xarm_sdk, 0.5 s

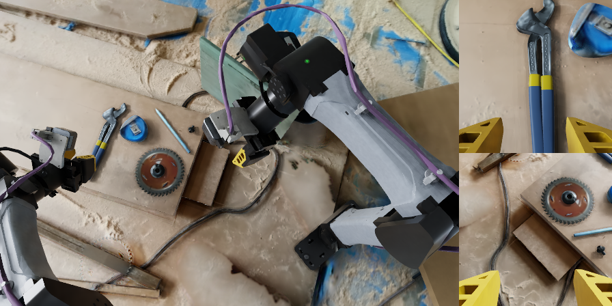R 283 -108 229, 11 65 -75, 99 -16 0, 52. L 512 163 103, 38 -58 -72, -82 -57 2, 42. Camera 149 -9 770, 22 -16 -96, -61 -79 -1
right.set_servo_cartesian([283.3, -107.6, 229.1, 179.8, -41.4, 81.1])
right.set_gripper_position(472)
left.set_servo_cartesian([511.7, 163.1, 103.3, 178.3, -43.7, -54.2])
left.set_gripper_position(382)

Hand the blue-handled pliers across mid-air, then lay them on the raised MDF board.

right.set_gripper_position(475)
left.set_servo_cartesian([507.9, 166.1, 134.7, 180.0, -43.2, -54.9])
left.set_gripper_position(387)
